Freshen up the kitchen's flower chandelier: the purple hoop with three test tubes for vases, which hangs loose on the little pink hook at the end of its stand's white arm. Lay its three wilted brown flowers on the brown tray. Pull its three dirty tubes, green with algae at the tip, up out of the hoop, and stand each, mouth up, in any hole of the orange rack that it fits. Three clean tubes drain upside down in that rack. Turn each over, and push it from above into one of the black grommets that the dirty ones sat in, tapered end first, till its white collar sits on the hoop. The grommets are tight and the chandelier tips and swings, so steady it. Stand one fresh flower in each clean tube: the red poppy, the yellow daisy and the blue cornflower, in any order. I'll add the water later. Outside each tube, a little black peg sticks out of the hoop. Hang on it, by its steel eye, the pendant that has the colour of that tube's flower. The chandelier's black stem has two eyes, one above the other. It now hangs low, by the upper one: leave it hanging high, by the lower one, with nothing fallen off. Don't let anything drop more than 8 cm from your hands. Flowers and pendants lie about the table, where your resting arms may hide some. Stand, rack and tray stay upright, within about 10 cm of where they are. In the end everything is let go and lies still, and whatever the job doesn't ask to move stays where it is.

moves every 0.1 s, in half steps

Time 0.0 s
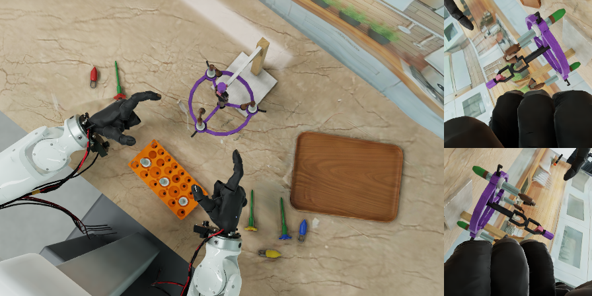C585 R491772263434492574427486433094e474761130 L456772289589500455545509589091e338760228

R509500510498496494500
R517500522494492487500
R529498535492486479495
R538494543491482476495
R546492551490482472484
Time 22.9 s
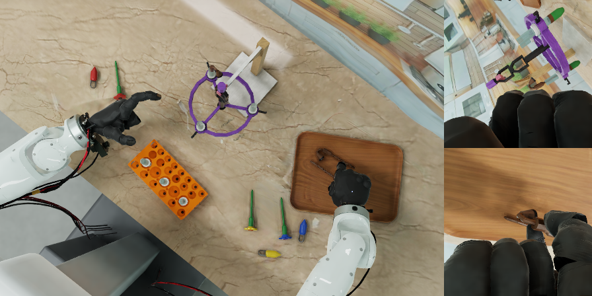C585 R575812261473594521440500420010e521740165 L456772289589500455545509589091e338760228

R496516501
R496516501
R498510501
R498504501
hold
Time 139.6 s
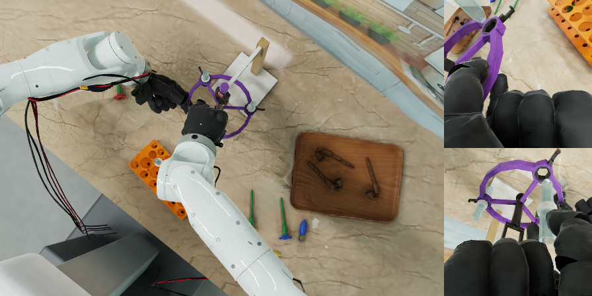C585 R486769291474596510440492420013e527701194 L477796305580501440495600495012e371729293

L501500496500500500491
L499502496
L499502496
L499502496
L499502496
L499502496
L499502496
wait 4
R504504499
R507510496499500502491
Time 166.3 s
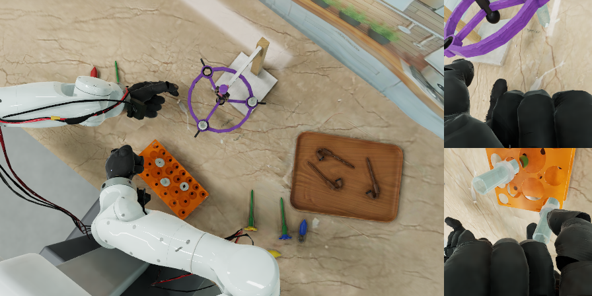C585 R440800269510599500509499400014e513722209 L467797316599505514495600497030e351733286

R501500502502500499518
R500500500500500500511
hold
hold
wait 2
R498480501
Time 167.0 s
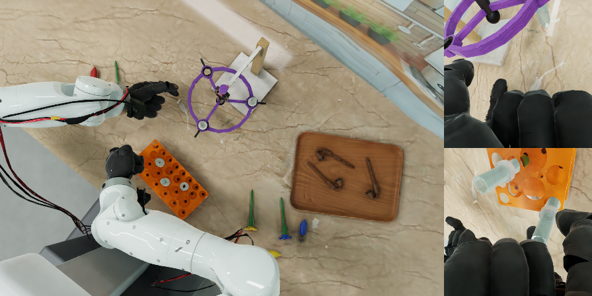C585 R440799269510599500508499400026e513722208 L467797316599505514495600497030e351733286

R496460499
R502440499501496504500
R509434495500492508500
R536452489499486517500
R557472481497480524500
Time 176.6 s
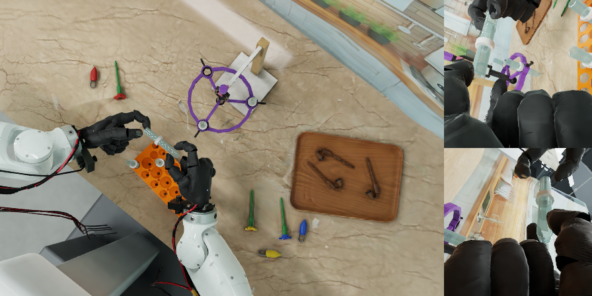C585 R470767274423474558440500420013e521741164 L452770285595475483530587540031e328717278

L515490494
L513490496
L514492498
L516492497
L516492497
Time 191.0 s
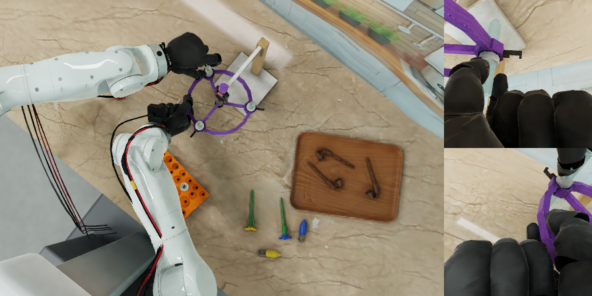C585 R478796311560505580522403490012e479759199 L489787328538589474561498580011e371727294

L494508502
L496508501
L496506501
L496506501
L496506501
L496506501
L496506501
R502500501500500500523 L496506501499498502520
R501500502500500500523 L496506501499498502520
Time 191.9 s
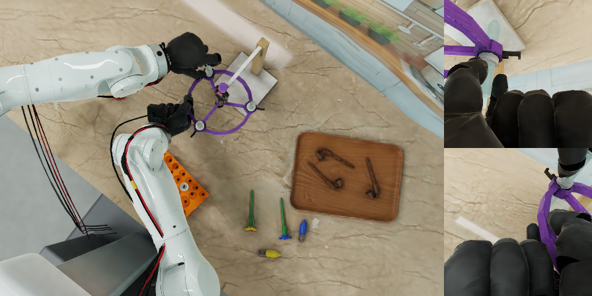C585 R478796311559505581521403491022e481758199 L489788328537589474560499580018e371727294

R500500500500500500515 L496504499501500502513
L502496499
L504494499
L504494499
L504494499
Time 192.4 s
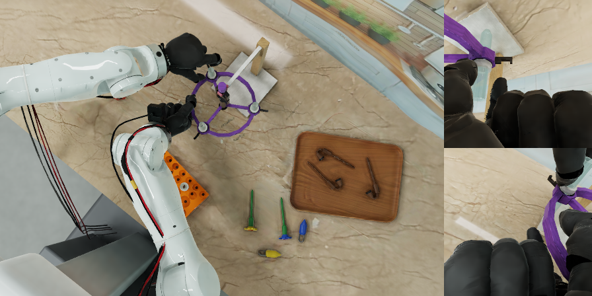C585 R478795312559505581521403491030e481758199 L488789328536590474560499580026e371727294

R486500481 L497476505
R473500464 L490458509
R468482453503496503500 L479450512501504498500
R471462450506492507500 L470452511504510499500
R481466464506494507500 L474466510504508499500
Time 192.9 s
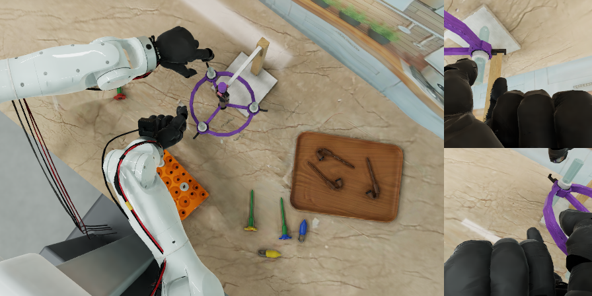C585 R472790303557504582523403489030e484760192 L482783330534590473563499578026e365723295

R492458471506494507500 L468484505506512500500
R500444471509490510500 L457500496507518502500
R506432471512488511500 L448508499507518504500
R508458479508494506500 L466502499504512501500
R521462479507494504500 L468506497504512501500
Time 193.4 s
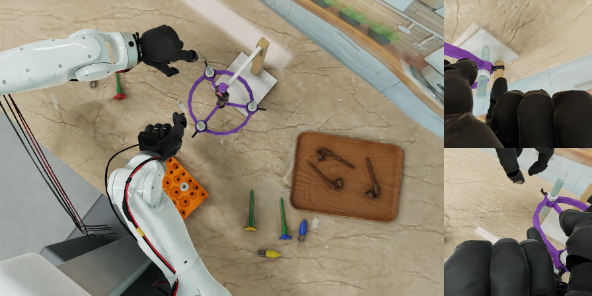C585 R472778296550502587531406484030e491761184 L472784329528592474573497568026e358720294

R534456473508490506500e551486462 L458514491507518502500
R546442472512490505500e562480455 L446522493507520504500
R533460484509496502500 L466510497505512503500
R544478487506498498500 L468510497504510501500
R560486483 L458514491507518502500
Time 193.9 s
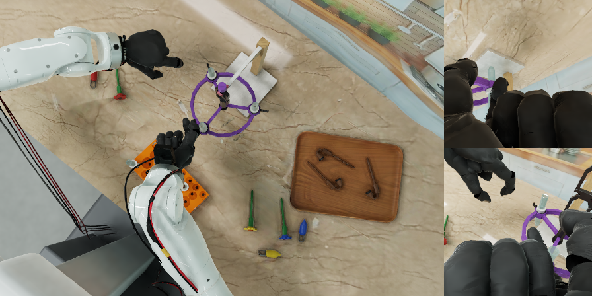C585 R481770291544498590535408481030e501758176 L461789327521595476582496557026e352718293

R577484478503500495500 L445522491507520504500
R548488486 L468512497504510501500
R548498494499504496500e528480490 L468512497502510501500
R562504499494506495500e532476497 L458516491505518503500
R582504501493508490500 L446522493507520504500
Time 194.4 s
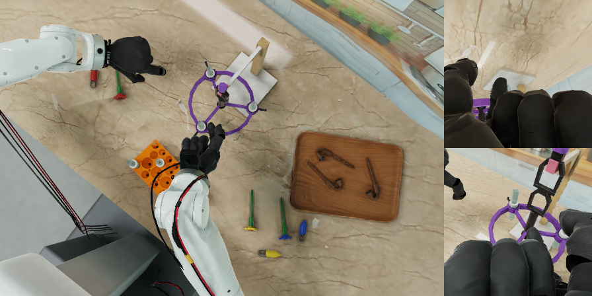C585 R496769289546498589531407482030e508753171 L450794325514597479590496543026e347717291

R554502501496506493500 L466512497505512503500
R552502508492512494500 L465514495505512503500
R563506515485516492500 L454518491507518502500e480504489
R566500520487518491500 L446524493506518505500
R556492515491514492500e524470533 L450524494505518503500
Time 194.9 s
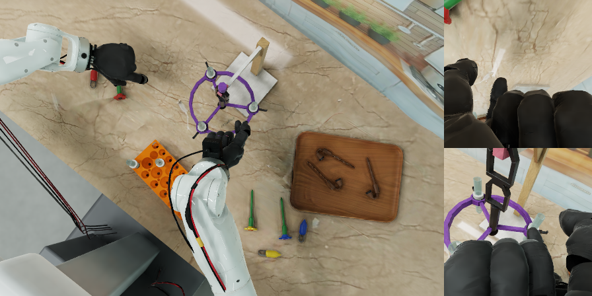C585 R510770291555503583524404488030e511750176 L438800324507598483596498529026e343717289

R544490508493508496500e527468521 L458522493505516503500
R540488503494506495500 L462524492505512503500
R532490503495506497500 L471518494504512501500
R519496501 L484508496500508500500
R509496502e516480504 L493508498500504500500
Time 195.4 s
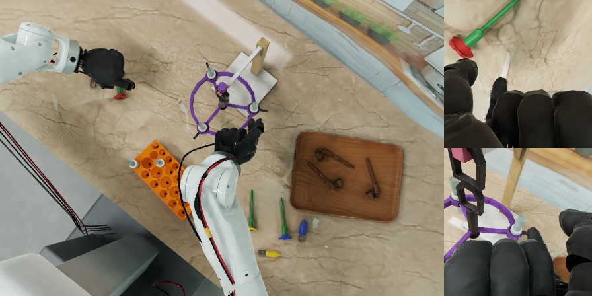C585 R517768292559506581522403491030e515745179 L429805323503599486598499519026e342717288

Re520478503 L497512497502504499500
R506496500 L498514494502504499500
L498512494500504500500
L501510496500504500500
Re513482502 L501508496500504500500
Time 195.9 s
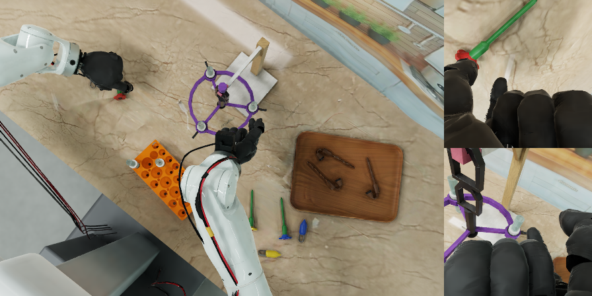C585 R517768292559506581522403491030e517743179 L427809322502599487599500516026e342718288

Re516478504 L501508496501504498500
R504498501 L501506496
L503502497
L506496498
L506496498
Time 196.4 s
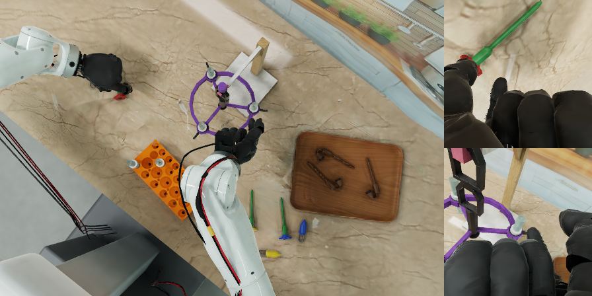C585 R517768292559505581521403491030e519740180 L427811322502599488599500515026e343719288

L506494498
L506494498
L506496498
L506496498
L506494498
L506494498
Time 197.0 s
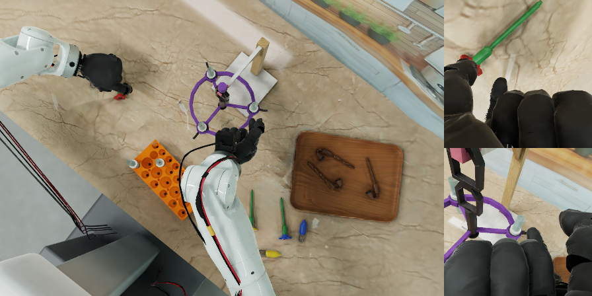C585 R518768292559505580521403491030e519740180 L427811321502599488599500515026e343719288

L506494498
L506494500
L506496500
L506496500
L506496498
L504496499
L504496501
L504496501
L504496501
L504496499
L504496499
L504496501
L504496501
L504496501
L504496499
L504496499
L504496501
L504496501
L502510499
L502522499500498500500
L499528498
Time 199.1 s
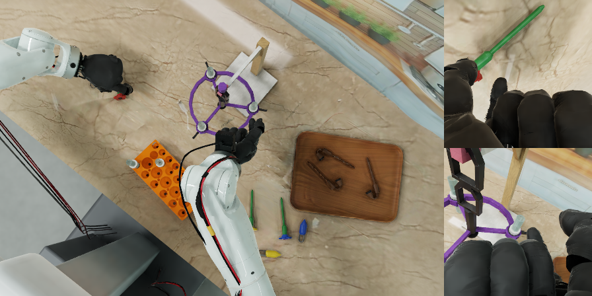C585 R518768292559505580521403491030e519740180 L427814322502599488599500516026e344720288

L501520498498498501500
L501516498
L503514497
L505512496
L505512496
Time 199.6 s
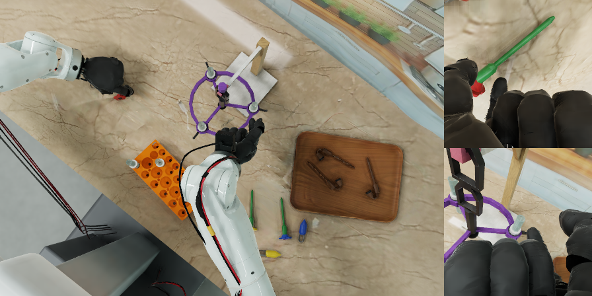C585 R518768292559505580521403491030e519740180 L426818321502599487599500517026e345722288

L505512496
L503512497
L503506497
L504500499
L504498499
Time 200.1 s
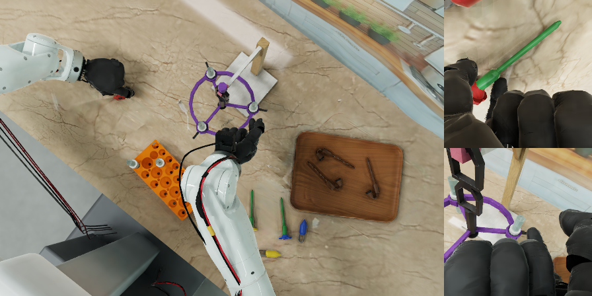C585 R518768292559505580521403491031e519740180 L426820321502599487599500517026e346723288

L504498499
L506498498
L504498499
L504498499
L504498499
L504498499
L504498499
L504498499
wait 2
L500498500
L500496500
L501496502501498498473
L499498502502498499473
L498500501500500500493
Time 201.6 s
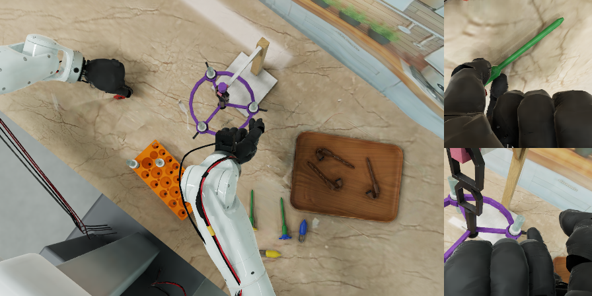C585 R518768292559505580521403491031e519740180 L427819321503599488599499517010e346723288

L498500501498500501493
L498500501498500501493
hold
hold
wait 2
L501478502
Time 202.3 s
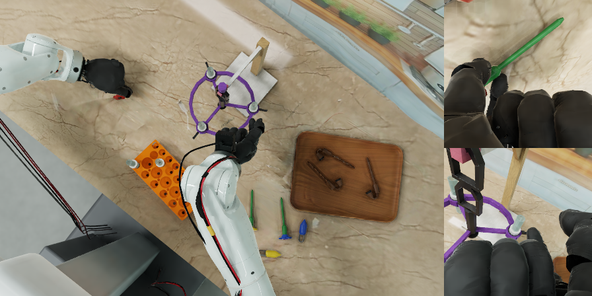C585 R518768292559505580521403491031e519740180 L427819320502599487599500517009e346723288

L501458502498498499493
L514434504489492491493
L525422507481488485493
L538426510479486483493
L545436510478484481493
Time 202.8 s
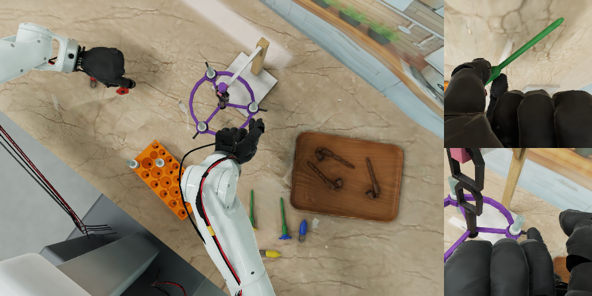C585 R518768292559505580521403491031e519740180 L433802321515595473596492527009e343719288

L550444506476484482493
L550450506476486482493
L552452506476486482493
L552454508474486481493
L552456506474486481493
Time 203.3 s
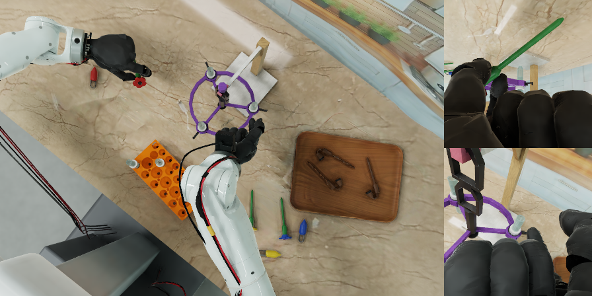C585 R518768292559505580521403491031e519740180 L447789323537581455589484543009e347721290

L551458504476484482493
L551458502476486482493
L552458501474486483493
L553458503474486483493
L551458502474486483493e516524497
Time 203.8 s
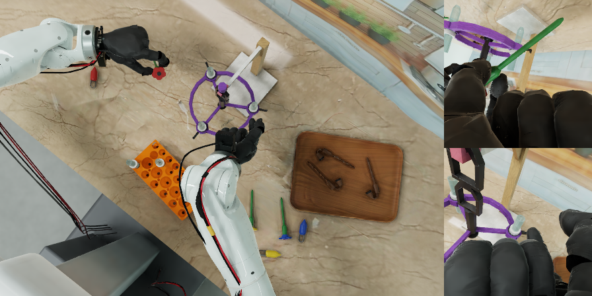C585 R518768292559505580521403491031e519740180 L460776325556561444578482559009e351724290

L551458502474486483493e515524496
L552458501474486481493
L554458499474486481493
L554458499474486481493
L553458497474488483493
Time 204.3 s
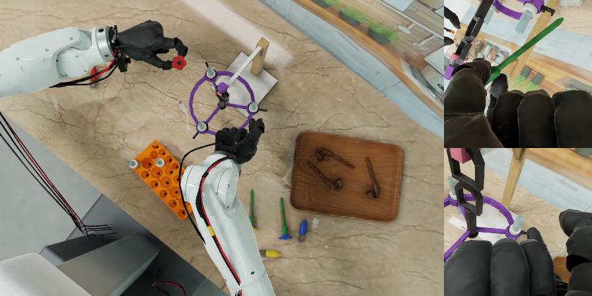C585 R518768292559505580521403491031e519740180 L473765326573535442566485574009e355729290

L554458499474486483493
L554458499475486480493
L553462497475486480493
L545474497477488484493
L534484494482492487493
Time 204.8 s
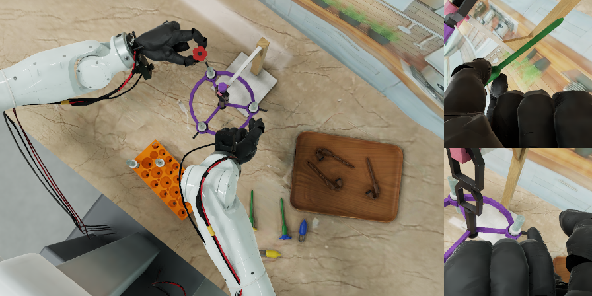C585 R518768292559505580521403491031e519740180 L486755327584510447554493584009e361733289

L526490497486494489493
L521494500490496493493
L511498501495498497493
L506506500495496497493
L506510500493496496493
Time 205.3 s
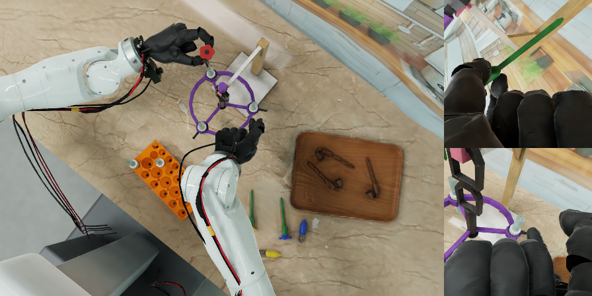C585 R518768292559505580521403491031e519740180 L489754327586501450550496586009e365736288

L510514497493496496493
L509514502493496496493
L508514500493496496493
L504508499
L501504498
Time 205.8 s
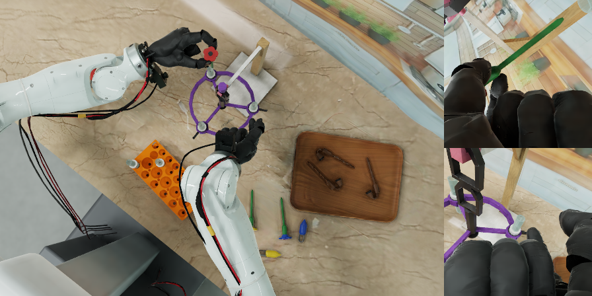C585 R518768292559505580521403491031e519740180 L491757327588496452548499588009e367738287

Le500508494
hold
hold
hold
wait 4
L500504500501500496493
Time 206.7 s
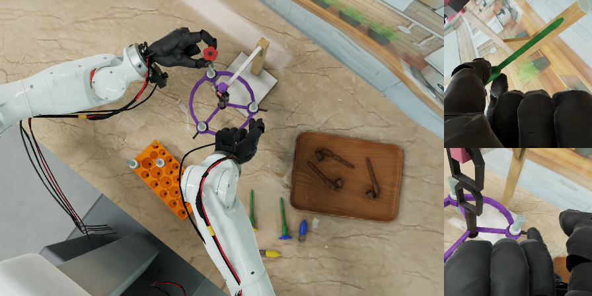C585 R518768292559505580521403491031e519740180 L491757327588496452548499588009e367740286

L499510498501500489493
L499516498502500493493
L502520499
L501516502
L500518500
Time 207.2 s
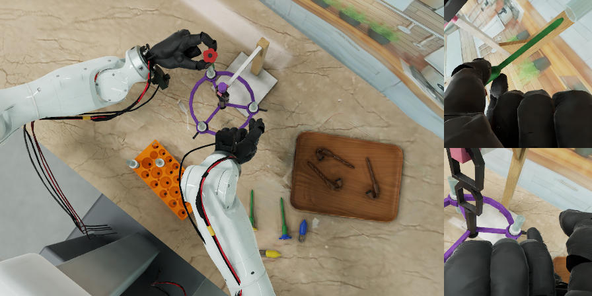C585 R518768292559505580521403491031e519740180 L491761327588493452548496588009e371742285

L499520498
L499520498
L501528498
L502536499
L501540498
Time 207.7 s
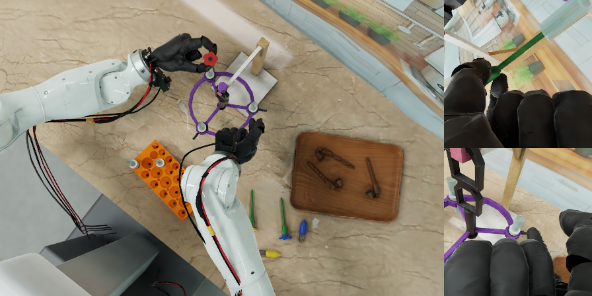C585 R518768292559505580521403491031e519740180 L491767327587493452548496588009e374744284

L500536500
L500532500
L500520500
L501516498
L499514498
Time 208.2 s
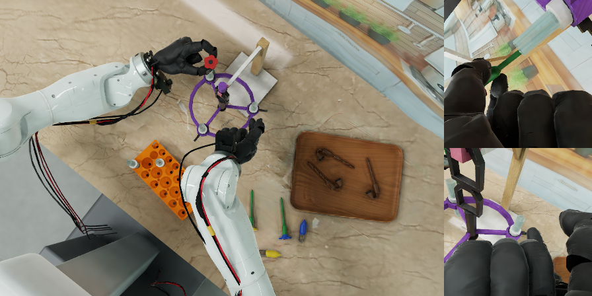C585 R518768292559505580521403491031e519740180 L491773327588493452548496588009e378746282

L499516498
L500518500
L500516500
L499516498
L499510498
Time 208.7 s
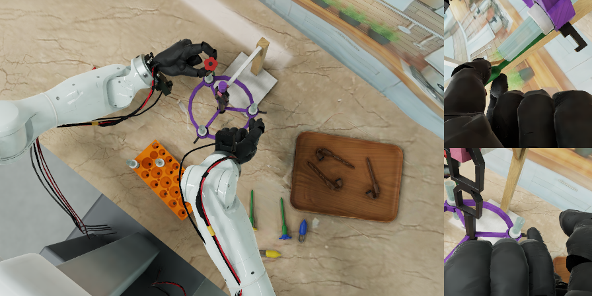C585 R518768292559505580521403491031e519740180 L491777327588493452548496588009e380747281

L501504498
hold
hold
hold
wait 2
L500484500
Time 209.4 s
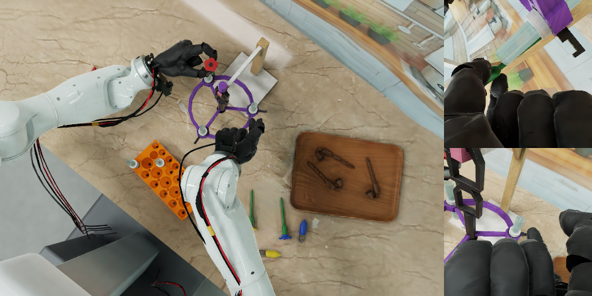C585 R518768292559505580521403491031e519740180 L491777327588493452548496588009e380747281

L500468500
L499458502
L497454505
L497454503
L497454503
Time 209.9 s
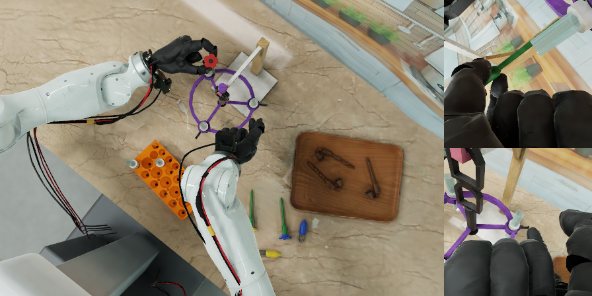C585 R518768292559505580521403491031e519740180 L491767326588493452548496588009e374744284

L499454502
L499452502
L497452503
L497454503
L499472504
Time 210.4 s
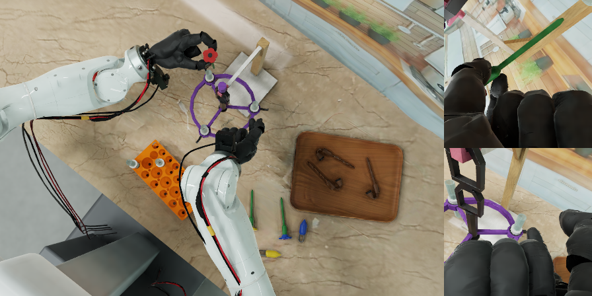C585 R518768292559505580521403491031e519740180 L491757327588493452548496588009e369741286

L499488502
hold
hold
hold
hold
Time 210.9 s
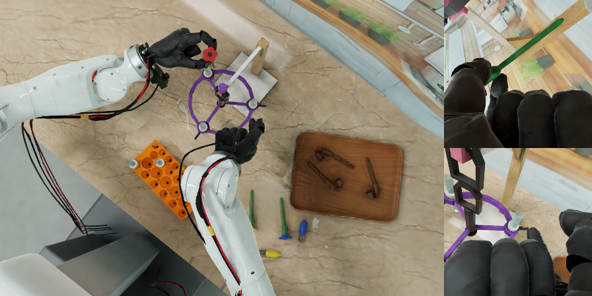C585 R518768292559505580521403491031e519740180 L491756327588493452548496588009e368740286

hold
hold
hold
hold
hold
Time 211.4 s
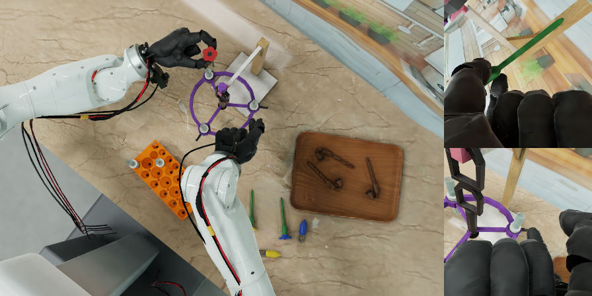C585 R518768292559505580521403491031e519740180 L491756327588493452548496588009e368740286

hold
hold
hold
hold
hold
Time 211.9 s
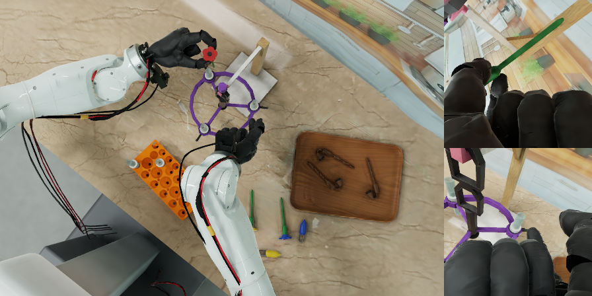C585 R518768292559505580521403491031e519740180 L491756327588493452548496588009e368740286

hold
hold
hold
hold
hold
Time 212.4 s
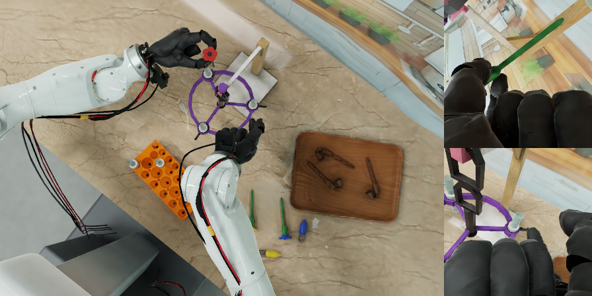C585 R518768292559505580521403491031e519740180 L491756327588493452548496588009e368740286

hold
hold
hold
hold
hold
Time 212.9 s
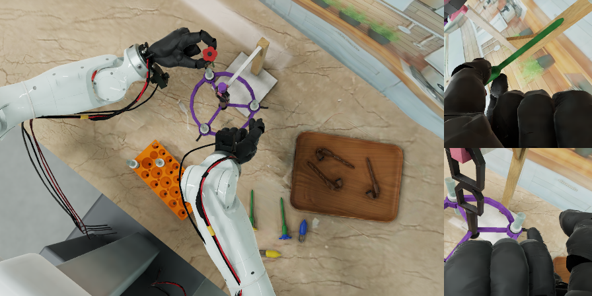C585 R518768292559505580521403491031e519740180 L491756327588493452548496588009e368740286

hold
hold
hold
hold
hold
hold
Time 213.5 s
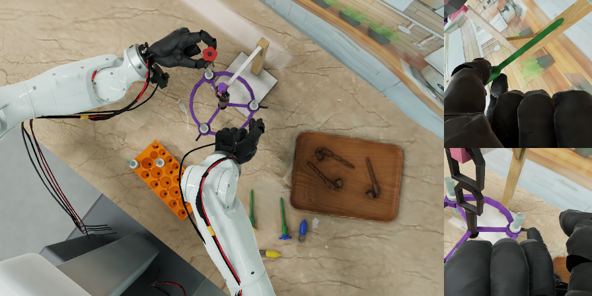C585 R518768292559505580521403491031e519740180 L491756327588493452548496588009e368740286

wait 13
L496504499499494498493
L491510496499488498493
L490516495500490500493
L492516494500494500493
L497518497
